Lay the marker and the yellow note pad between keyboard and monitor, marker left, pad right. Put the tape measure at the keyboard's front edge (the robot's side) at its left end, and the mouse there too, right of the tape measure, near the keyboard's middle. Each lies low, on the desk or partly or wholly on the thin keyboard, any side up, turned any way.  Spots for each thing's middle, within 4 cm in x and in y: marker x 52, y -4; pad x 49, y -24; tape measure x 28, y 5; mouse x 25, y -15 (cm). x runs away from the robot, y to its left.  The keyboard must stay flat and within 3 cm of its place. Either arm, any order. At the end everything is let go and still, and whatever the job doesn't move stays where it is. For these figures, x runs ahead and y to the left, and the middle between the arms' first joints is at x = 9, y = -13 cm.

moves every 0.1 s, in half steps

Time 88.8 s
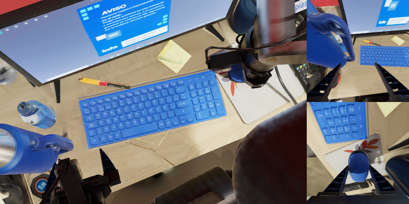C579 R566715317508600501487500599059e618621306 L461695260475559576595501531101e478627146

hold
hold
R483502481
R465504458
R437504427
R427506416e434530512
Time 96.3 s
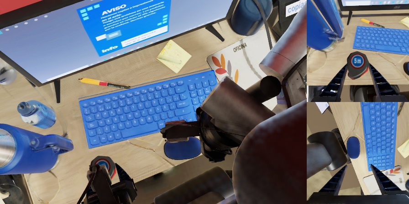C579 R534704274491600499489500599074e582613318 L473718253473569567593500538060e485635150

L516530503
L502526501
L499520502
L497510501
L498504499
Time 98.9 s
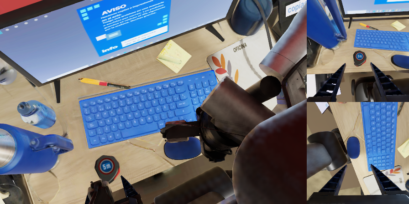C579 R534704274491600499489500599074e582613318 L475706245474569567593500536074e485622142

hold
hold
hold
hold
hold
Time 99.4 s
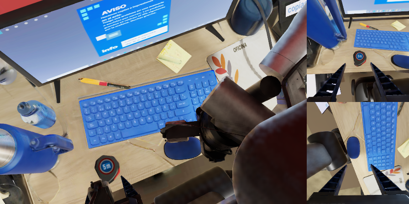C579 R534704274491600499489500599074e582613318 L475706245474569567593500536074e485622142

done
